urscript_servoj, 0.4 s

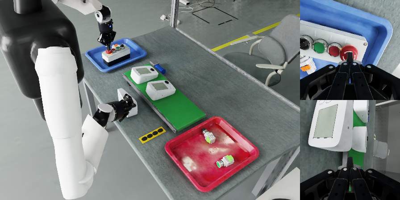R joints 14 -24 47 -118 150 -17 31, 270 -78 108, 79 37 -48, 49 7 87, 0. L joints -66 54 -96 -76 -32 -40 -49, 369 402 108, 0 -1 -100, -93 -38 0, 0. Camera -60 -775 870, 37 62 -69, 86 -52 0
servoj([0.2393, -0.4199, 0.8178, -2.0657, 2.6149, -0.3031, 0.5426]) # right
rq_move(255) # right
servoj([-1.1548, 0.9404, -1.6733, -1.3313, -0.5561, -0.6927, -0.8531]) # left
rq_move(255) # left

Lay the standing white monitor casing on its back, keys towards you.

servoj([-1.1713, 1.0369, -1.6531, -1.5222, -0.6102, -0.5901, -0.8613]) # left
